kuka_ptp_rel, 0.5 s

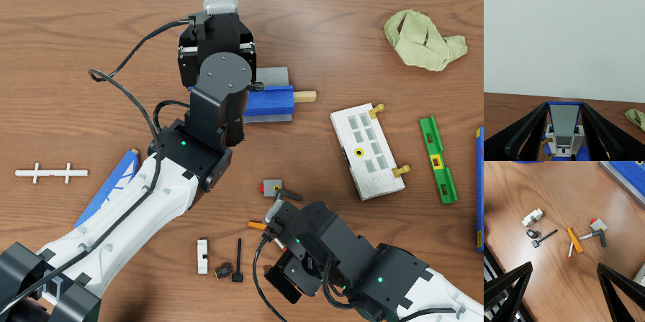R joints 49 66 32 -24 -2 -3, 180 -38 99, 33 41 -85, 78 -62 0, 91. L joints -33 93 63 21 -35 -7, 464 74 302, 99 6 -14, 6 -100 0, 46. Camera 34 36 901, 34 0 -94, 0 -100 0

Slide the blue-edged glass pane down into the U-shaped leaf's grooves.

L: PTP_REL {A1 -0.39, A2 -0.65, A3 1.13, A4 -1.25, A5 -0.76, A6 0.15}
L: GRIP(38.1)
